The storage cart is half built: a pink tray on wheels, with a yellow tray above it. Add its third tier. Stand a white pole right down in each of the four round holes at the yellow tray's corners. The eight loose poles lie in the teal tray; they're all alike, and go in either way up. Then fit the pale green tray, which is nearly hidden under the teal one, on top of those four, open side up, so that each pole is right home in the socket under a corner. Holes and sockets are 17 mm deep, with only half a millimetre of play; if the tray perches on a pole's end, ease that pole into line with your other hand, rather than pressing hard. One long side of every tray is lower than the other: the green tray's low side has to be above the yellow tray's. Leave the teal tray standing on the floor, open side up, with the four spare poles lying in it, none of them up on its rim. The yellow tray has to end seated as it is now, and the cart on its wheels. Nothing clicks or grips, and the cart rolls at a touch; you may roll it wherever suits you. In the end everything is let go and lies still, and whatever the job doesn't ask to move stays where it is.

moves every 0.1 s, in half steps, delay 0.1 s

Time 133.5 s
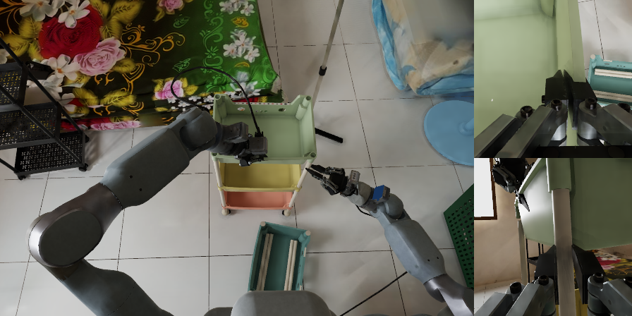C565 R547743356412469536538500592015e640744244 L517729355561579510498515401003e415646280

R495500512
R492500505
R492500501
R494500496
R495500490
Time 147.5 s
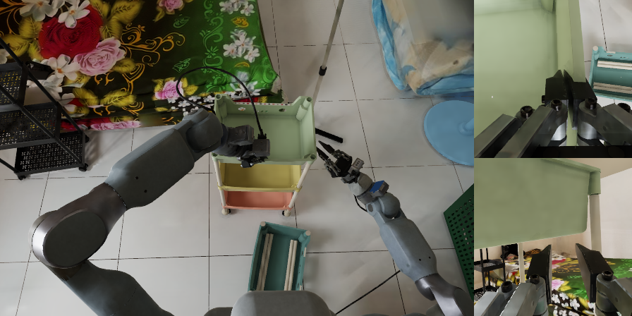C565 R559747379429470564567499574024e635751245 L517730355556582512497517402003e418644280

R491482537502512502500
R492484530502508500500
R490490533500510500500
R490490531500510502500
R490490523502506502500
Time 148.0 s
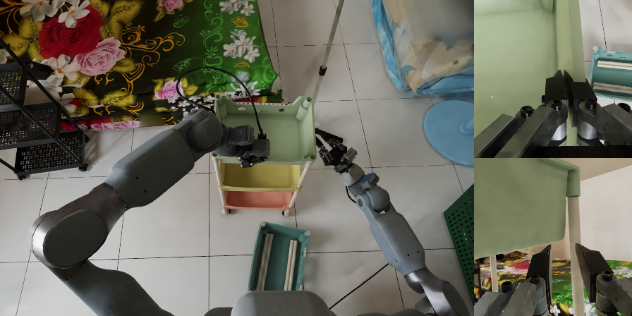C565 R557745390437470572575499566024e631756250 L517730355556582512497517402003e418644280

R491490519502504500500
R495492518500506500500
R495492516
R491492511502502500500
R495492514502504500500
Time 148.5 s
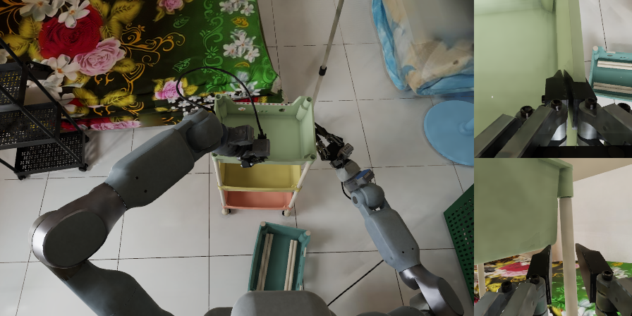C565 R556744394441469574578499562024e629757252 L517730355556582512497517402003e418644280

R497494514
R495494508
R498496504
R496498502
R496498500
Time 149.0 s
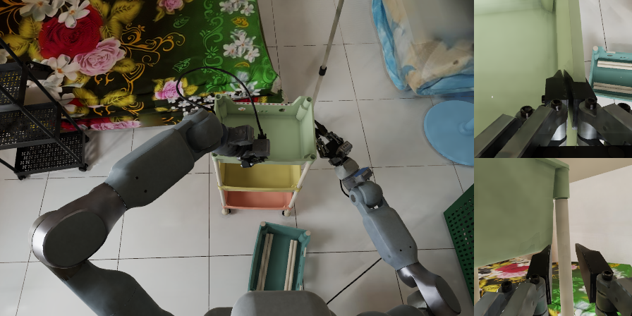C565 R556743396442469575579499561024e628758254 L517730355556582512497517402003e418644280

R496496500
R498496500
R498496500
R498496500
R498496500
R498496500
R498496500
R498496500
R498496500
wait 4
R491500511
R484500523 L500500500498500502498
R482502527
R488504523 L500500500
R491504519
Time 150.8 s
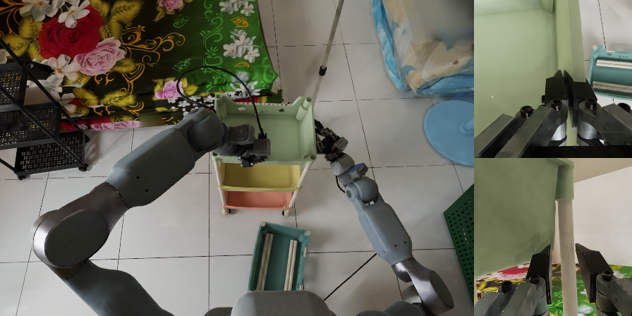C565 R552742400442468575579499561024e625760258 L517730355555582512497517401003e418644280

R495504512
R495504510 L500500498498498500498
R493504512
R491506513
R493504514
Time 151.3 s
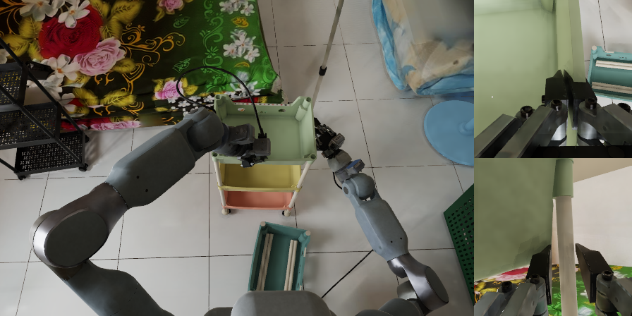C565 R550742403442468575579499561024e623761260 L517730355555582512497516401003e418644280

R493504512 L500500500498500500498
R496504506
R498506502
R500506500
R500504500
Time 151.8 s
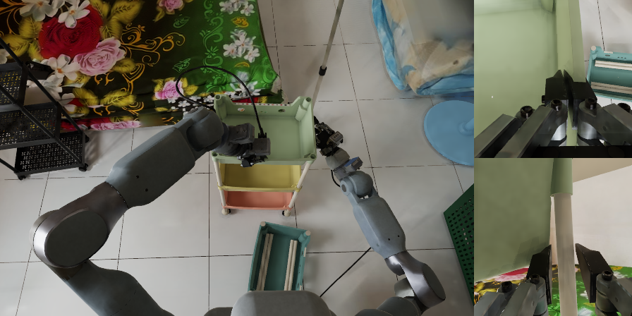C565 R549742405442468575579499561023e622761262 L517730355556582511498515401003e418644280

R500504500
R500504500
R500504500
R500504500
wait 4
R500502500500502500476
R500502500500502500476
R498500498500500500486 L498502500
R498500500500500500486
R500500500500500500486 L500500500500500502498
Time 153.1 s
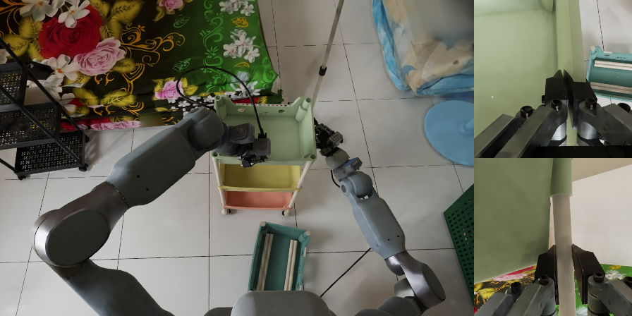C565 R549743405442469575580499560015e622761262 L517731355555582511497515401003e419644280

hold
hold
hold
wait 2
R500500500500500500514
R500500500500500500514 L500498500498500498498
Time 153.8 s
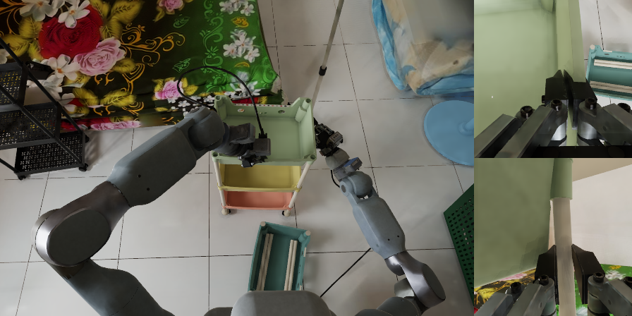C565 R549743405442469575580499560015e622761261 L517731355555583511497514401003e419644281

R518502475498502500512
R537502452496502500500
R544500443496502500500
R539472457484508499500 L500500504
R532448468472514496500 L500502504498500498498
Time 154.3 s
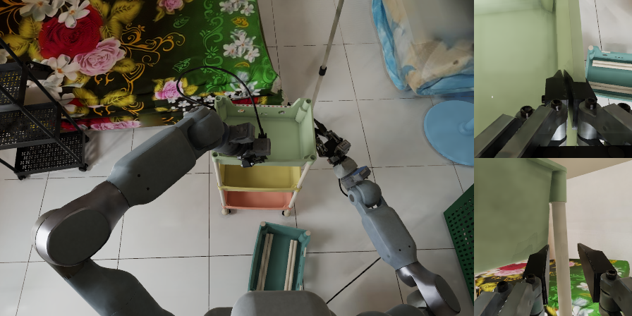C565 R557744397444474579581502558028e629757253 L517731354555583510497514401003e419644281

R512442477486508497500
R504442476486508497500
R517450479472514496500
R511442481486508497500
R507442482486508497500
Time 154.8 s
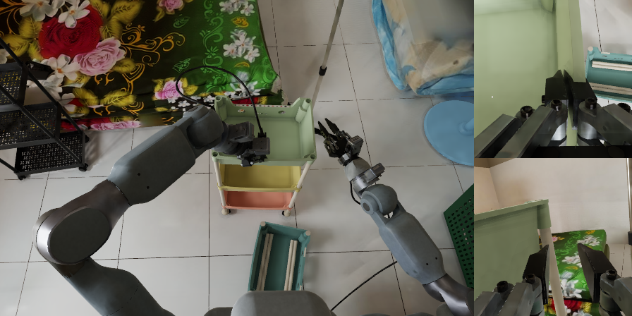C565 R562733392453493588587510548028e640743245 L517731355556582509497513401003e419645281

R519446483472514496500
R511436485488508497500
R505440482488508497500
R515452481472514496500
R505424480474514492500e503466540
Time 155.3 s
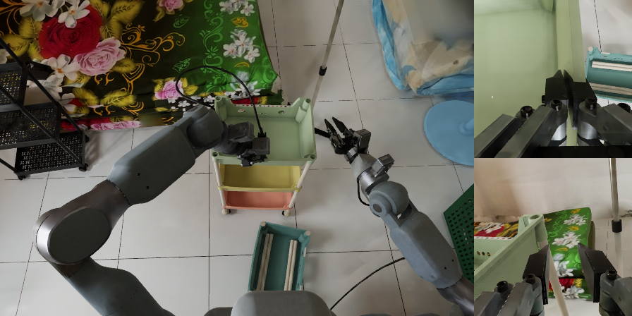C565 R566725388462515591592517535028e643735247 L517731355556582509497513401003e419645281

R493434481474516492500e494472564
R475456482474516494500
R459466483474514494500
R449478484472514496500e460470611
R447478486472514496500e460442609
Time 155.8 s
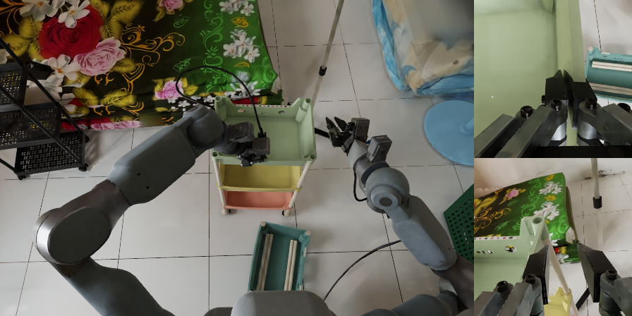C565 R563717383478543588597519515028e638731266 L517731355556582509497513401003e419645281

R449488488472516492500
R449494490472516494500
R462520499480510497500e474442550
R485534511492506497500e499462510
R497540510494504498500
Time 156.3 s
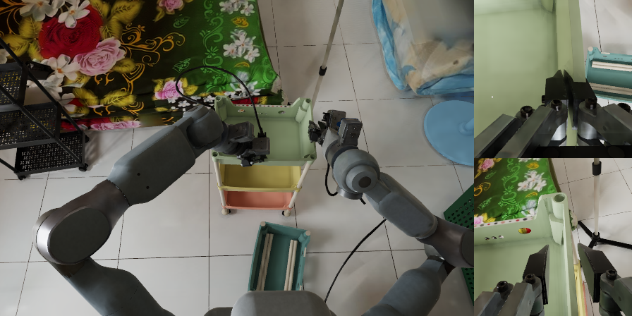C565 R551719381490562578599517500028e629718287 L517731355556582509497513401003e419645281

R500532506
R499526508e513478489
R498528506e519468483
R506514504
R502510502
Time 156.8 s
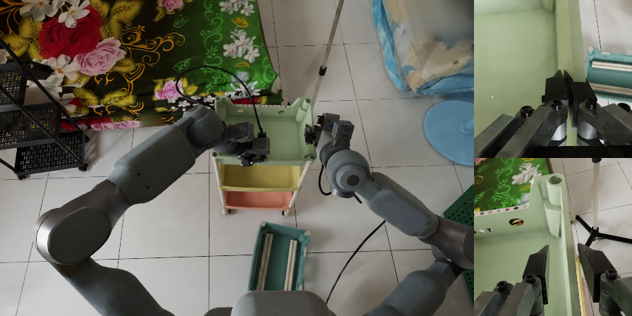C565 R551726382491564577599516498028e631713285 L517731355556582509497513401003e419645281

R502510502
R502514502e513468487
R502516502e515460485
R506512502
R502508502
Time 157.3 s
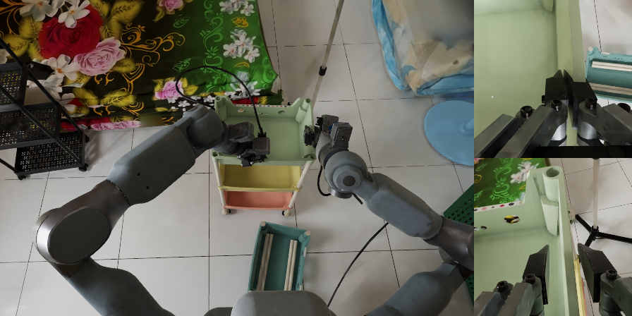C565 R551730383491563577599516498028e633709283 L517731355556582509497513401003e419645281

hold
Re504486496
Re504486496
hold
hold
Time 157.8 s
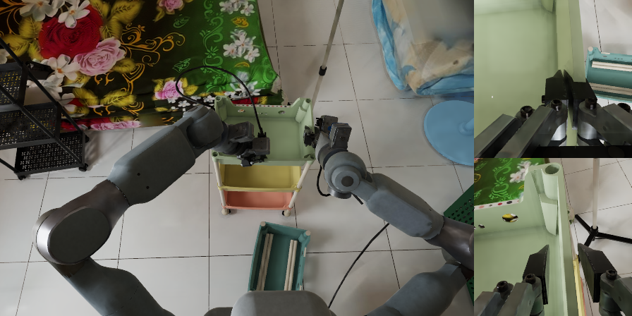C565 R551730383491563577599516498028e633707283 L517731355556582509497513401003e419645281

hold
R500498500500500500472
R500498500500500500472
R500500500500500500483
hold
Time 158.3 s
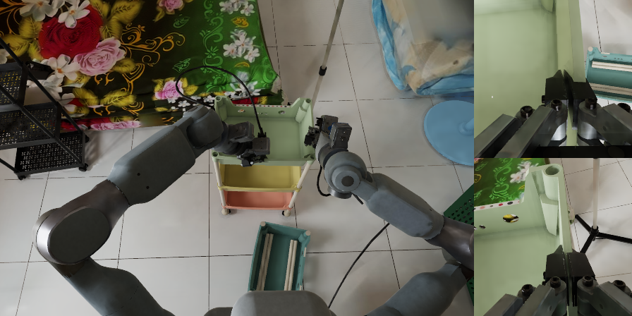C565 R551730383491563577599516498003e633707283 L517731355556582509497513401003e419645281

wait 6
L500500500500500500524
L500500500500500500524
L500500500500500500518
L500500498500500500505
hold
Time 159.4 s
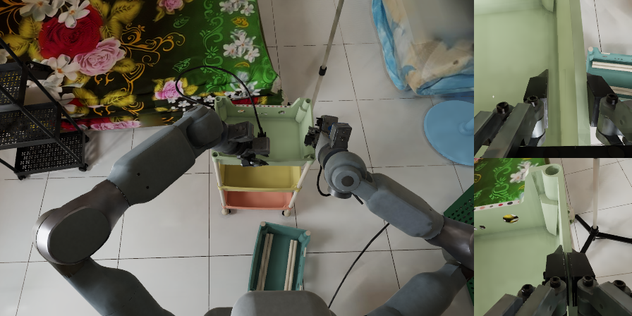C565 R551730383491563577599516498003e633707283 L517731355556582509497513401025e419644281

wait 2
L492456497
L482410497
L461406519507492486500
L441432534512486477500e412536462
L428476533508484474500e402558469
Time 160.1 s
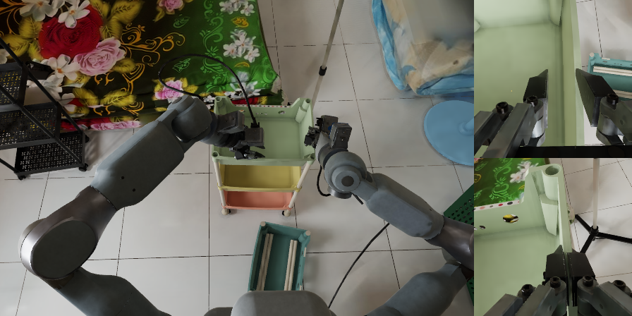C565 R551730383491563577599516498003e633707283 L511716357560579513501515401025e413644275

L440496528508488472500
L457508517505492480500
L453508519503490482500
L446504524508488476500
L450508523505490480500
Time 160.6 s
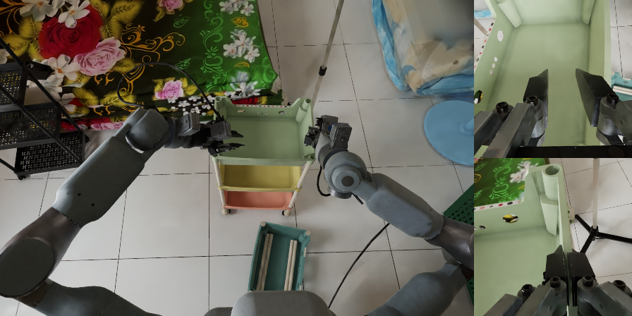C565 R551730383491563577599516498003e633707283 L497713364574562526516521404025e395657268

L453512519503490482500
L446502526508488476500e452566477
L450508523503490482500e459560481
L456506521503490480500
L448496528510488475500
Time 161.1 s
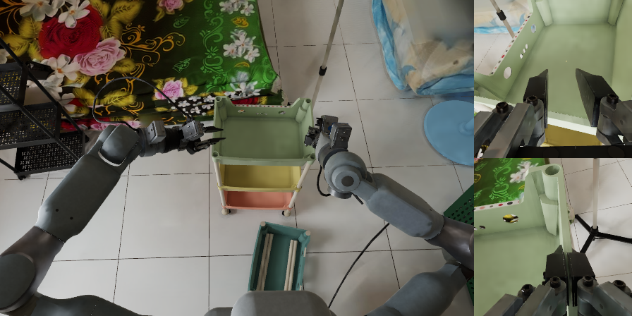C565 R551730383491563577599516498003e633707283 L483714370581546536529522407025e383671262

L450508523505488480500
L452514525503488480500
L448508532508486472500
L460514523503490482500
L476528522503490482500
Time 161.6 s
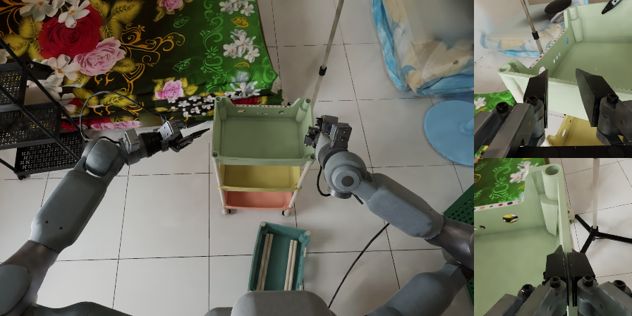C565 R551730383491563577599516498003e633707283 L471714377584525548544521413025e378682257

L480528533510486475500
L483558537506482470500e497546520
L499568536506484470500e503544536
L514572533506486470500
L518574533506486470500
